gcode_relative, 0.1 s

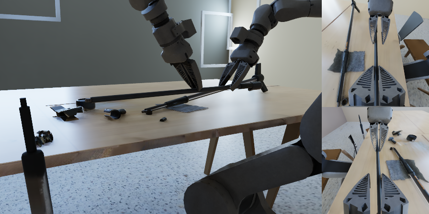R 419 -167 95, 11 64 -76, 98 -19 -2, 42. L 458 -29 102, -16 -54 -82, -98 19 7, 14. Camera -95 773 206, 65 -74 -18, -75 -66 0

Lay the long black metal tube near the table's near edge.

T1 G91 G1 X-0.4 Y7.4 Z-8.4 A-0.3 B0.5 C-0.2 S41.7
T2 G91 G1 X-0.8 Y-0.2 Z0.0 A0.0 B0.0 C0.0 S0.0
